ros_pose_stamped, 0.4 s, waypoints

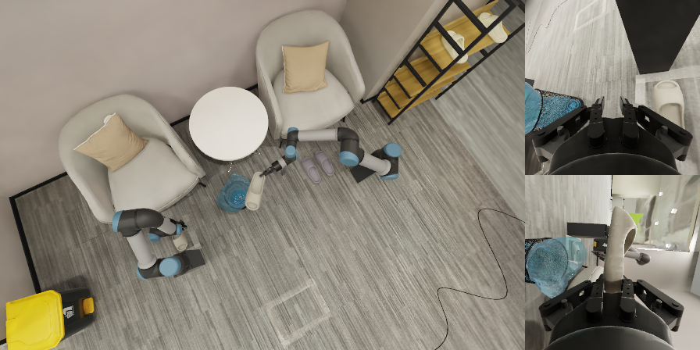R 279 51 -14, -9 99 -5, -6 5 100, 20. L 247 759 -278, -44 -42 -79, -4 89 -46, 32. Camera -149 265 1869, 22 -11 -97, -46 -89 0
right_pose: {position: {x: 0.2788, y: 0.0512, z: -0.0135}, orientation: {x: 0.054, y: -0.724, z: -0.687, w: 0.010}}
right_gripper: {position: 0.0202}
left_pose: {position: {x: 0.2471, y: 0.7585, z: -0.2782}, orientation: {x: -0.035, y: -0.945, z: 0.233, w: 0.225}}
left_gripper: {position: 0.0324}

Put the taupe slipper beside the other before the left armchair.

right_pose: {position: {x: 0.2789, y: 0.0512, z: -0.0132}, orientation: {x: 0.054, y: -0.724, z: -0.688, w: 0.011}}
right_gripper: {position: 0.0000}
left_pose: {position: {x: 0.3213, y: 0.6581, z: -0.2075}, orientation: {x: -0.088, y: -0.952, z: 0.182, w: 0.229}}
left_gripper: {position: 0.0325}
